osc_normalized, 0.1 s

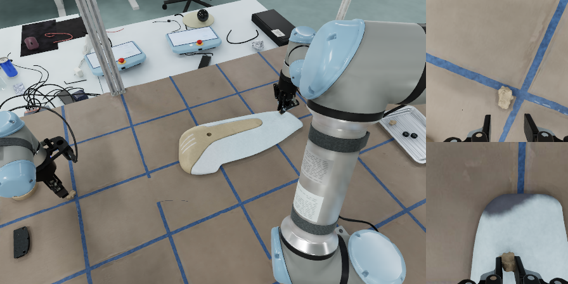R 576 -557 70, 0 0 -100, -100 -1 0, 17. L 566 267 55, 0 0 -100, -92 -39 0, 40. Camera -3 1 828, 56 -26 -79, -41 -91 0

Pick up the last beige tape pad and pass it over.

[-0.001, 0.001, -0.006, 0.000, 0.000, 0.000, 1.00, 0.000, 0.000, 0.000, 0.000, 0.000, 0.000, 0.11]
